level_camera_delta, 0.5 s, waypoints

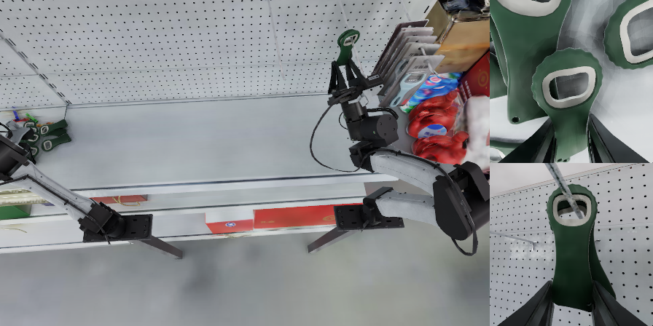R 237 571 509, -32 -50 80, 93 -2 36, 35. L -762 918 397, 1 100 0, 100 -1 -7, 30. Camera 928, -1 92 39, 100 1 0

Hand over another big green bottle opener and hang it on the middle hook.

R500501501500500500526 L500488501500500500470
